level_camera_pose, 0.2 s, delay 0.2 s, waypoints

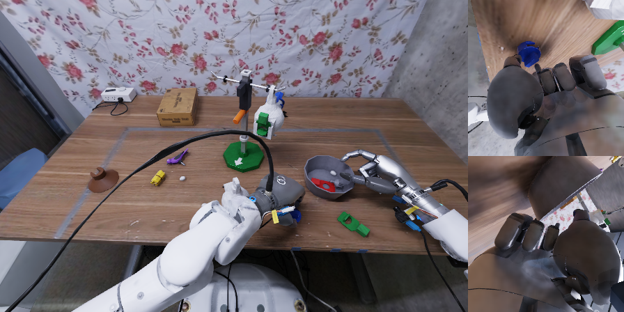R 310 452 377, -90 32 31, -31 8 -95, 41, tips -43 -135 237, -42 -186 237, -13 -138 139, 5 -143 129, 24 -148 124. L 154 505 267, 26 97 5, 31 -13 94, 36, tips -59 145 226, -57 189 226, -25 148 130, -6 152 122, 12 163 111. Camera 538, -1 73 69, 100 1 0
R578613344410532531469508405041t500500500i500500500m500500500r500500500l500500500 L539626317526597505531487594036t500500500i500500500m500500500r500500500l500500500

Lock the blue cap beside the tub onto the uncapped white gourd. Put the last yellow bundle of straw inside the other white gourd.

R565609333423554534464507407044 L529614311536593505529483594038
